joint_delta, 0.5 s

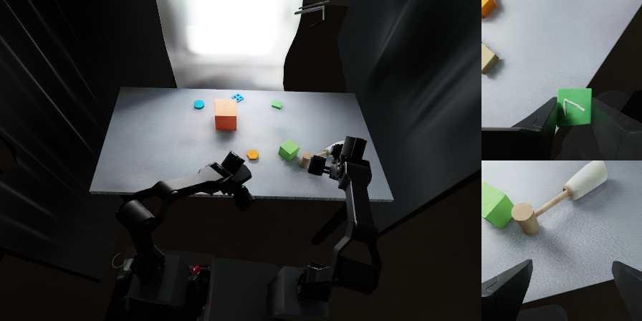R joints -11 84 64 -35 0 0, 372 -322 161, 56 -10 -82, -19 -98 -1, 69. L joints -36 101 58 -17 9 13, 320 -10 50, 31 -41 -85, -78 -63 1, 24. Camera -115 -21 929, 54 3 -84, 9 -100 3

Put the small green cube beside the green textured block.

R500500500500500500501 L499497507495498497495
